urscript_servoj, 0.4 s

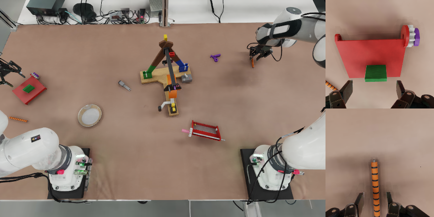R joints -3 37 -4 -105 5 141 -2, 641 -591 31, -1 0 -100, -11 -99 0, 38. L joints 25 35 17 -95 -14 106 2, 434 882 109, -27 -31 -91, 75 -66 0, 74. Camera -53 19 934, 35 1 -94, 0 -100 -1
servoj([-0.0506, 0.6456, -0.0667, -1.8257, 0.0889, 2.4680, -0.0370]) # right
rq_move(141) # right
servoj([0.4389, 0.6036, 0.3012, -1.6656, -0.2506, 1.8420, 0.0330]) # left
rq_move(33) # left

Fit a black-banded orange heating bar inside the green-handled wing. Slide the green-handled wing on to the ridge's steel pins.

servoj([-0.0533, 0.6699, -0.0634, -1.8261, 0.0964, 2.5102, -0.0438]) # right
rq_move(190) # right
rq_move(31) # left
